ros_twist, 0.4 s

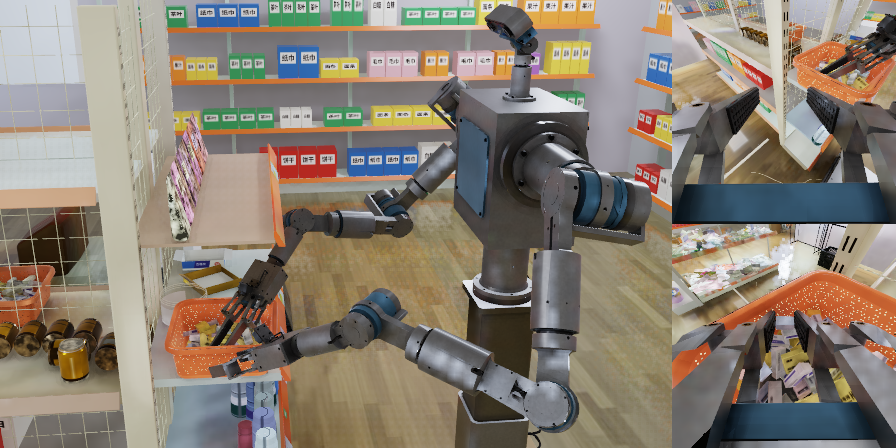R 626 4 75, 55 59 -59, 74 -68 1, 25. L 602 212 148, 61 -61 -50, -71 -71 0, 63. Base. Camera 524 1461 886, -10 -93 -34, -99 10 0

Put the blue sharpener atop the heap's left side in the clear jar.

right_twist: {linear: {x: -0.042, y: -0.044, z: 0.072}, angular: {x: 0.12, y: -0.11, z: 0.00}}
right_gripper: {position: 0.019}
left_twist: {linear: {x: 0.000, y: 0.000, z: 0.000}, angular: {x: 0.00, y: 0.00, z: 0.00}}
left_gripper: {position: 0.062}
cmd_vel: {linear: {x: 0.000, y: 0.000}, angular: {z: 0.000}}
